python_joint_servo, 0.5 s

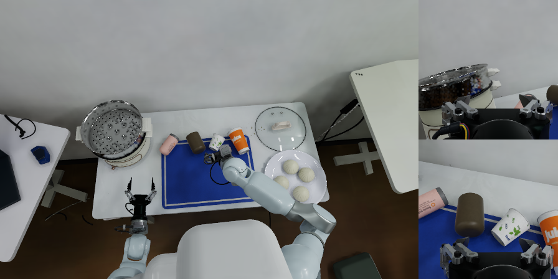R joints -32 57 -21 100 75 -41 44, 560 -67 117, 63 22 -75, 29 -96 -4, 90. L joints 98 -72 -31 -111 -3 -12 -7, 426 273 184, 100 -3 -6, -4 -98 -21, 90. Camera 66 -16 1313, 42 -2 -91, -9 -100 -1
right.servo_j([-0.566, 0.991, -0.371, 1.745, 1.306, -0.718, 0.768])
right.gripper.move(0.090)
left.servo_j([1.709, -1.256, -0.541, -1.940, -0.046, -0.213, -0.115])
left.gripper.move(0.090)

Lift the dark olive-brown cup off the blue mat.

right.servo_j([-0.123, 1.209, -0.755, 1.375, 1.664, -0.726, 0.863])
left.servo_j([1.709, -1.222, -0.519, -1.940, -0.065, -0.216, -0.152])
